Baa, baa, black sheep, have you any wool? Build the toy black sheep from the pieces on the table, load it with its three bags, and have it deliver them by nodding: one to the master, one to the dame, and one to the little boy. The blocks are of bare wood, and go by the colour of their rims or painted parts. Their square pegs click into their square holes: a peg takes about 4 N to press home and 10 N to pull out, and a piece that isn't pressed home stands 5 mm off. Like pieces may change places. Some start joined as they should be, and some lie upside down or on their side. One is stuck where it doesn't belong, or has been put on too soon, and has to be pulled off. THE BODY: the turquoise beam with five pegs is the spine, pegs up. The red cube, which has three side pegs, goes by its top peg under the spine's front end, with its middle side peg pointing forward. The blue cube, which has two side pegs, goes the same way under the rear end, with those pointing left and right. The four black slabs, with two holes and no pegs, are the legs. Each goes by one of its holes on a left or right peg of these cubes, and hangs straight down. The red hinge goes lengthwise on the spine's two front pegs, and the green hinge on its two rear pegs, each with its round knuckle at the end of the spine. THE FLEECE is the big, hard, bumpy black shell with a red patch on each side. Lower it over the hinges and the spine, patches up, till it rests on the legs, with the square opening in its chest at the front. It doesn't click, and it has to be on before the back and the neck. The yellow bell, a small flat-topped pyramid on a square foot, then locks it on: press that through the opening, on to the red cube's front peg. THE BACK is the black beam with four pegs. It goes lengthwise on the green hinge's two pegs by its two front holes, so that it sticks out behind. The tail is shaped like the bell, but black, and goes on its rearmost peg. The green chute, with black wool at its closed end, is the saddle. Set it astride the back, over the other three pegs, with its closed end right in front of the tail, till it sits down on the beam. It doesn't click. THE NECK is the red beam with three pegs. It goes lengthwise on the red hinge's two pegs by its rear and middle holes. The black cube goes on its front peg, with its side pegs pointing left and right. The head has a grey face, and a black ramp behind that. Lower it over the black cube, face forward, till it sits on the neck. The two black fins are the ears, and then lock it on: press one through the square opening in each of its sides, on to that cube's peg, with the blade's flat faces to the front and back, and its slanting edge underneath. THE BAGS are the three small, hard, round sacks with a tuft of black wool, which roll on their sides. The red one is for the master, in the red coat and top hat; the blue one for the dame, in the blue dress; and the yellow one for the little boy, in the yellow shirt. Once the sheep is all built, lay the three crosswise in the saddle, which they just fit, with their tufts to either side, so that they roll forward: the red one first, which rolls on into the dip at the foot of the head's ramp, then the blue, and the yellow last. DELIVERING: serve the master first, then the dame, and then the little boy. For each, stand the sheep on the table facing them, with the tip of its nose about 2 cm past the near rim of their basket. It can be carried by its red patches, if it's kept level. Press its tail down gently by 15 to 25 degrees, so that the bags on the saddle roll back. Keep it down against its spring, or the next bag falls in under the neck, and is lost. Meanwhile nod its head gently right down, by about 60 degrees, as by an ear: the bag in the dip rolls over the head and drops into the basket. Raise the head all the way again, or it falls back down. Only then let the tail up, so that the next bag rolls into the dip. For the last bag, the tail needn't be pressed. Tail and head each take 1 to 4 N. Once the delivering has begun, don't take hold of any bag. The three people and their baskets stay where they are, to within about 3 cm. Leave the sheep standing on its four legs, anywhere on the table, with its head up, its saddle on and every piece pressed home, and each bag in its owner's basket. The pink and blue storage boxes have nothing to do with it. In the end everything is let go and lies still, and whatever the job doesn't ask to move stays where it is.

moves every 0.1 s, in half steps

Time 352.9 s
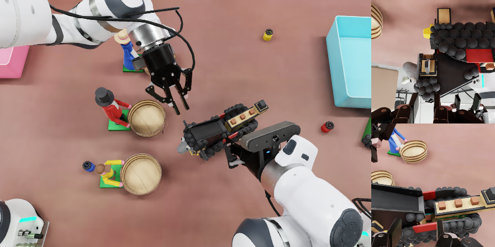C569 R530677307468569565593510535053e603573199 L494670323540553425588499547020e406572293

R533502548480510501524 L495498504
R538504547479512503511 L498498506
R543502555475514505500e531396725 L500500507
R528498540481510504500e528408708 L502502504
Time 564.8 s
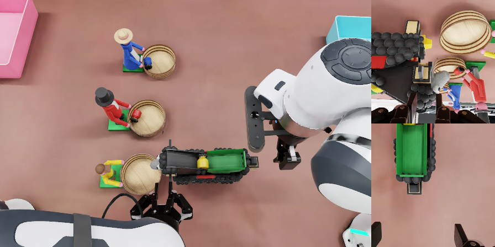C569 R550660297502600504499496600088e638556226 L483672274496565576400499495025e395555249

R515494474492496504500 L514534483
R513494473492496504500 L514532483
R512494472492496504500 L514534483500502500500
R512494472494496506500 L514536483
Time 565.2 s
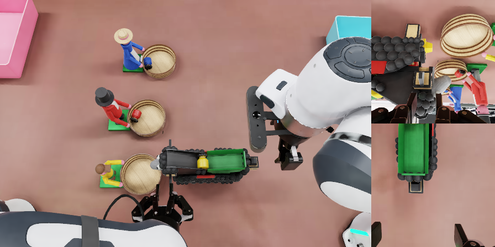C569 R550660296502600502498498600088e639556226 L484675274497565576400499496025e397556249

R510494478494498506500 L513532484
R508494484 L513528484
R506496492 L512522486
L512518486
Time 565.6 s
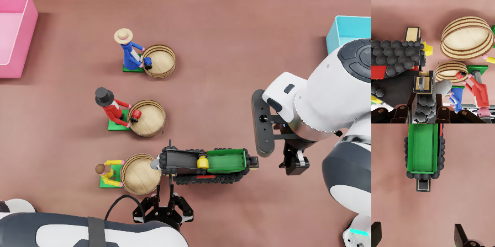C569 R552659293499600501497499600088e642557223 L484677273497565576400498497025e399557249

L512516486
R498504503 L512514486
R497504505 L509514489
R497504505 L506512494
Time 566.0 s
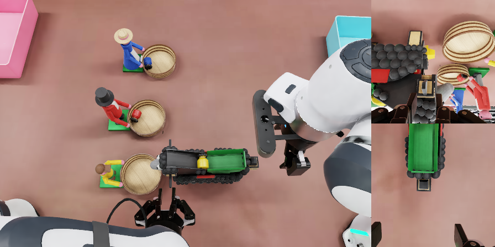C569 R552659293499600501498499600088e642557222 L485678271497565576400499497025e400557249

R497504505 L502506501
R495504504 L499500504
R495504504 L498496506
R496504502 L498494503
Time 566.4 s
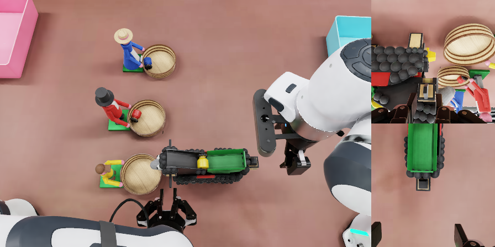C569 R552659294499600501498499600088e642557222 L486679272497565576400499496025e402558249

R494502501 L497494501
R494502501 L496494499
R493500503 L496494499
R493498503 L496494502
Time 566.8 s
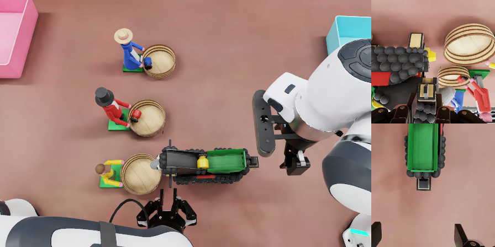C569 R552660293500600500498500600088e641557223 L486679272497565576400499496025e402558249

R493498503 L496494502
R493496503 L496494502
R496496502 L497496501
R497498501 L497496501
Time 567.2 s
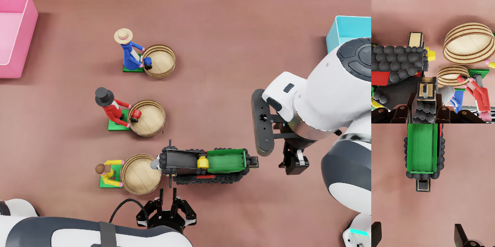C569 R551659294499600500498500600088e641557223 L486679272497565576400499496025e402558249

L497496501
L497496501
L497496501
hold
hold
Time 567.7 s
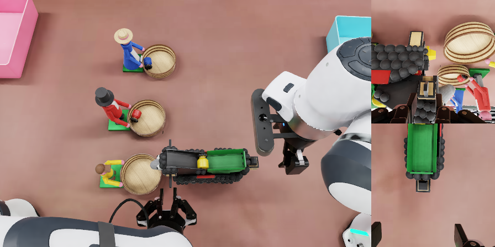C569 R551659294499600500498500600088e641557223 L486678272497565576400500496025e401558249

hold
L496502499
L496502499
hold
hold
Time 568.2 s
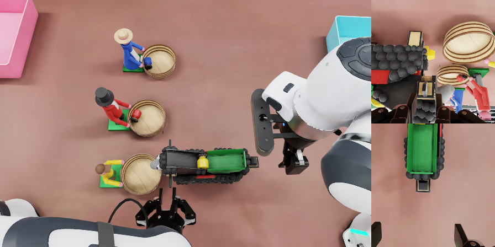C569 R551659294499600500498500600088e641557223 L485678272497564576400499496025e401558249

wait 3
L506500502
L511502505498504499500
L511514519
L511522531
L508528532
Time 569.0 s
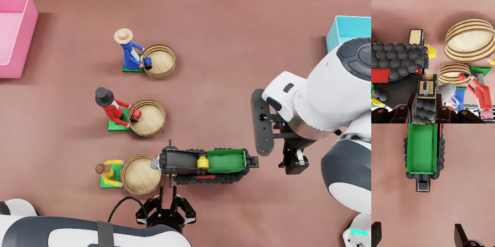C569 R551659294499600500498500600088e641557223 L486679273498564577400499498025e401558249

L507532536
L508534532
L510534528
L511534524
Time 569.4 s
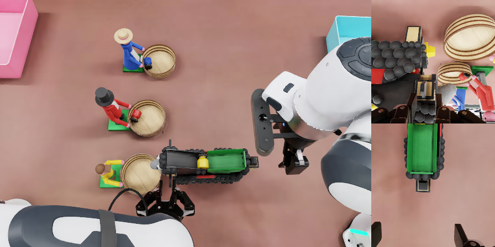C569 R551659294499600500498500600088e641557223 L485680278498564577400499498025e401558250

L513534520
L513536520
L512534518
L512534515
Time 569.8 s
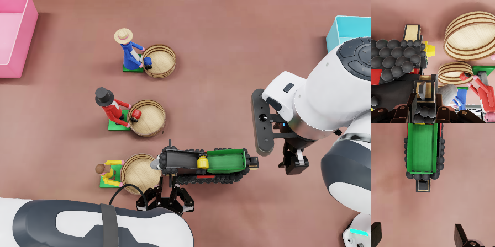C569 R551659294499600500498500600088e641557223 L485682280498564577400499499025e401558251

L512532511
L513530509
L513530509
L513528509
L513528509
L513528506497498498495
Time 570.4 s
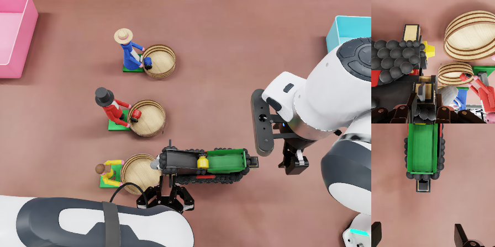C569 R551659294499600500498500600088e641557223 L485682280498564577400498499024e402558251

L513528506497498498495
L513528506497498498495
L513524506
L511518505498498499481
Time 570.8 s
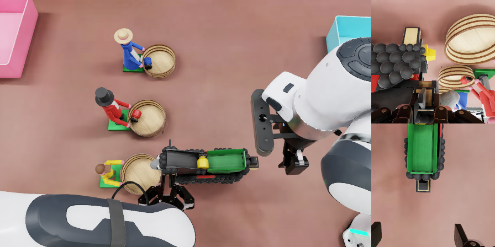C569 R551659294499600500498500600088e641557223 L485685281498565576400499498019e403559252

L511508502499498497481
L508500498499500497483
L504496498500500500494
L504496498500500500494
L504496498500500500494
L504496498
L504496498
L504498498
L502498497
L502498497
L502498497
L502498497
L502498497
L502498497
hold
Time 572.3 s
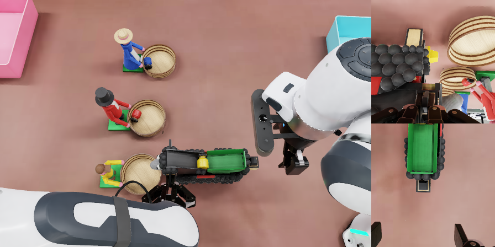C569 R551660294499600500498500600088e641557223 L486686281498565576400500498006e405559252

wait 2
L498500499501500496494
L497500498500500493494
L492502497500500481494
L489506498501502469494
L484510499500504460494
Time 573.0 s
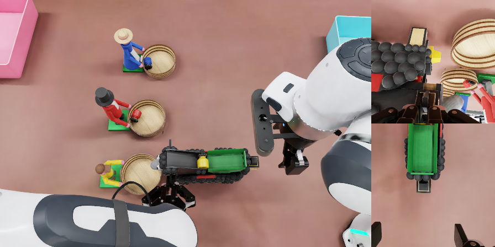C569 R551659294499600500498500600088e641557223 L487686281502564577400508496006e404559252

L478512497499504454494
L475514498497506450494
L473516497497506447494
L475518498497506447494
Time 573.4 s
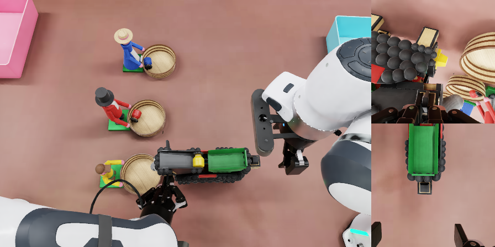C569 R551659294499600500498500600088e641557223 L485688281518559578406533497006e401557251

L475518498495506449494
L475516498495504453494
L478516497495504456494
L479514498495504463494
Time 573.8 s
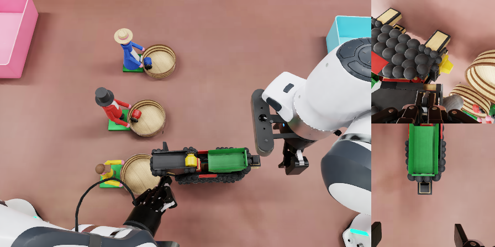C569 R551660294499600500498500600088e641557223 L483691281533553578417555497006e400557251

L482512498497504469494
L484510499499504473494
L484510499499504476494
L485510497501502477494
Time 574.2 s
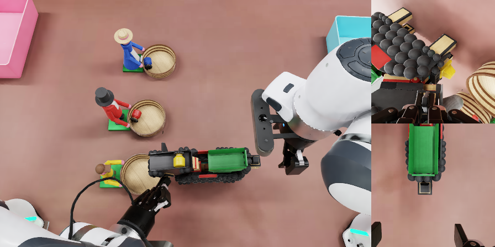C569 R551660294499600500498500600088e641557223 L482692281541550577425567497006e400557251

L484510499504502476494
L486510500504502476494
L486510500504502476494
L486510500504502476494
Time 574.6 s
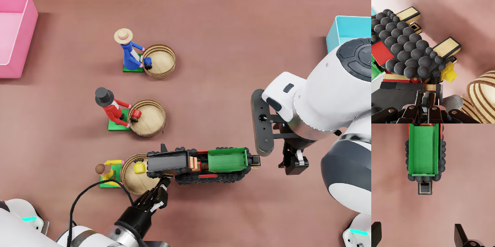C569 R551660294499600500498500600088e641557223 L481694281546544577434575497006e403559250

L486510500504502476494
L487510501502504475494
L487510501502504475494
L487510501503504478494
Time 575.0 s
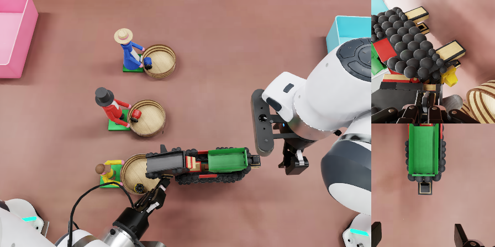C569 R551660294499600500498500600088e641557223 L481695281551538577444583497006e407561250

L487508501503502481494
L487506501503502488494
L487504501502504494494
L487502501
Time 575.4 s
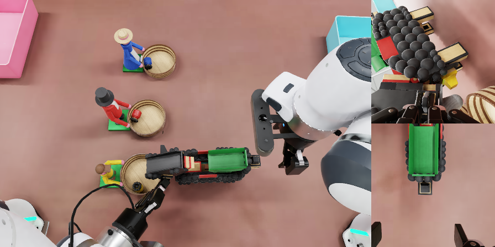C569 R551660294499600500498500600088e641557223 L481696281554534577450586497006e410562250

L487500501
L487498501501504506494
L487494501502502511494
L489490502501502524494
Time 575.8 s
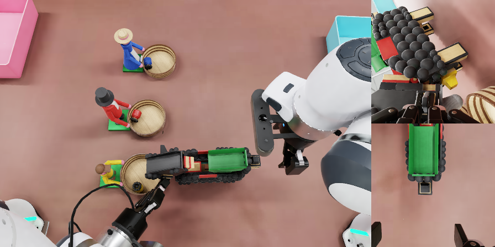C569 R551660294499600500498500600088e641557223 L481696281554534577449586498006e410562250

L490484501500502536494
L492478502498500547494
L493470503498498554494
L496466502497498558494
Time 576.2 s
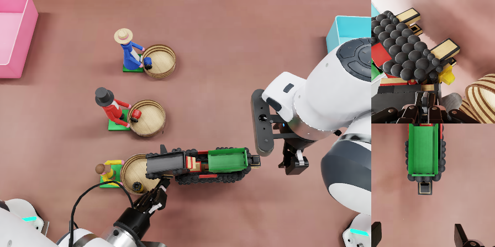C569 R551660294499600500498500600088e641557223 L481695281547543577433574500006e405560250

L496466502496498560494
L498466503495498559494
L501468503496500557494
L502468504496500557494
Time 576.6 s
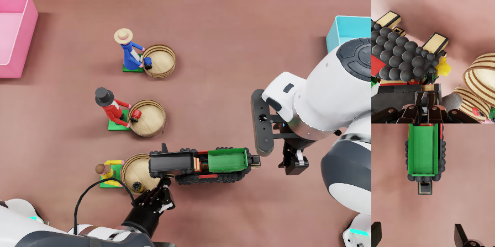C569 R551660294499600500498500600088e641557223 L482692281532555577414552499006e400557251

L505470503496500557494
L505472503497500555494
L507474504496500553494
L507476504497498548494
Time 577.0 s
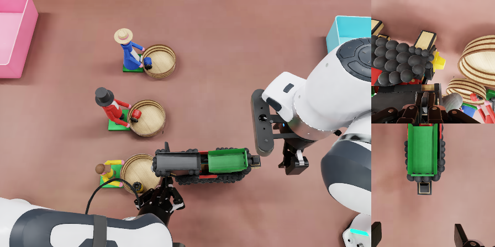C569 R551660294499600500498500600088e641557223 L484689281517562576404528499006e400557251

L507478504498498547494
L507482504499498545494
L507484504500498543494
L507486504501496539494
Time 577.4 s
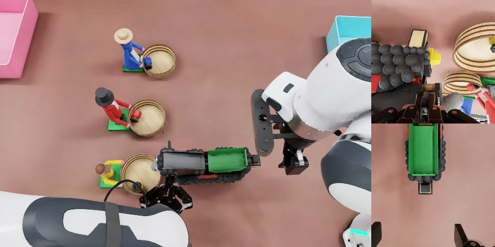C569 R551660294499600500498500600088e641557223 L486687281505565576400508500006e403558252

L505486503500496536494
L503490502500496529494
L502490501499496523494
L497492501499498516494
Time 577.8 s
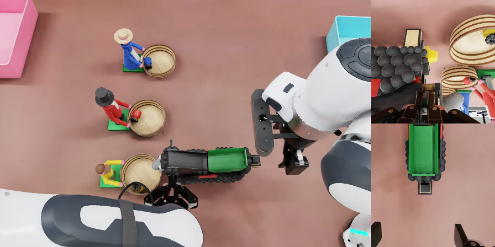C569 R551660294499600500498500600088e641557223 L488686281497564577400497499006e406560252

L496494499498498511494
L496494499497498508494
L496494499497498508494
L496494499497498508494
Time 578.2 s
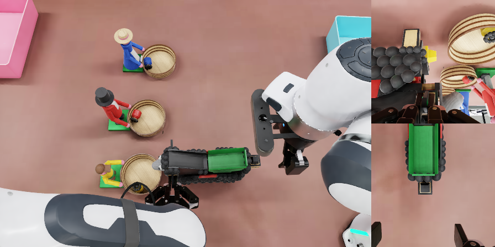C569 R551660294499600500498500600088e641557223 L488686281496564577400495499006e407561252

L494494501498498506494
L494496501
L494496501
L494496501
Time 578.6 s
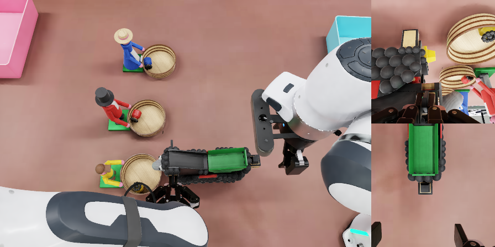C569 R551660294499600500498500600088e641557223 L488686281494565576400493499006e407561252

L494496501
L494496501
L494496501500498500518
L494496501500498500518
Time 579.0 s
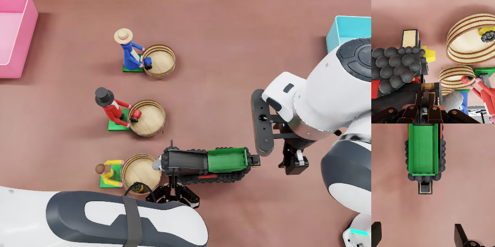C569 R551660294499600500498500600088e641557223 L488686281493565576400492498012e407561252

L494496501500498500518
L500500500499502497506
hold
hold
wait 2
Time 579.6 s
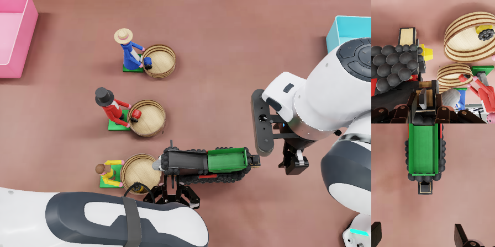C569 R551660294499600500498500600088e641557223 L487685281493564576400492497024e407561252

hold
hold
hold
hold
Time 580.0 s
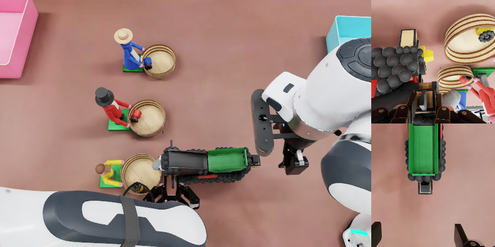C569 R551660294499600500498500600088e641557223 L487685281493565576400492498024e407560252

hold
L503494495
L505488489
L506474473
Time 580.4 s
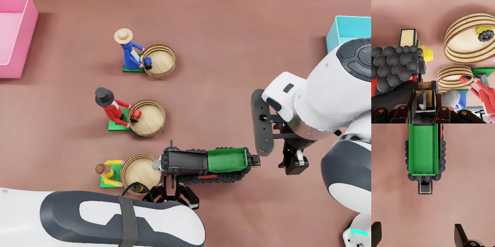C569 R551660294499600500498500600088e641557223 L487685281494565576400493498024e406560252

L507462454
L505436434
L503416420
L501390426502496504500
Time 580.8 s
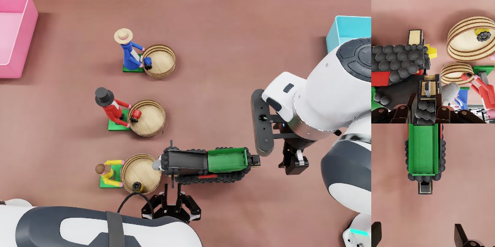C569 R551660294499600500498500600088e641557223 L488677273497565576400495500024e402558250

L500376438501496506500
L498392456500496507500
L494414470500496507500
L492452480499496509500
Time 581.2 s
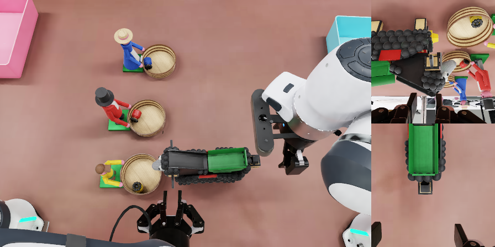C569 R551660294499600500498500600088e641557223 L489661268498564577400497500024e395555247

L489480483499496509500
L491498484497496508500
L491504484497496508500
L491504484497496508500
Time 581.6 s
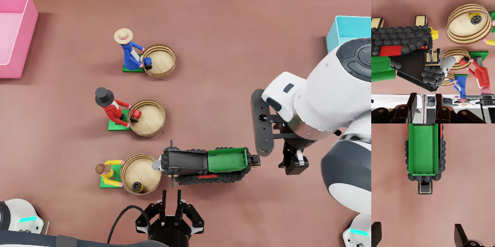C569 R551660294499600500498500600088e641557223 L489660268497564577400496500024e393555247

L491504484497496508500
L494502487497496508500
L501500488498498506500
L504502493
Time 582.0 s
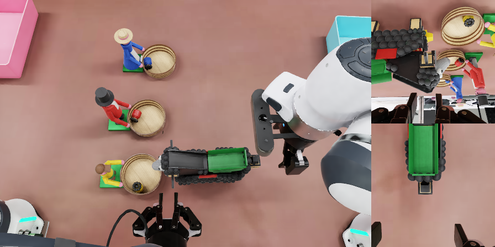C569 R551659294499600500498500600088e641557223 L488659266495565576400494499024e393555247

L507504497
L506508499
L504508501
L502504501
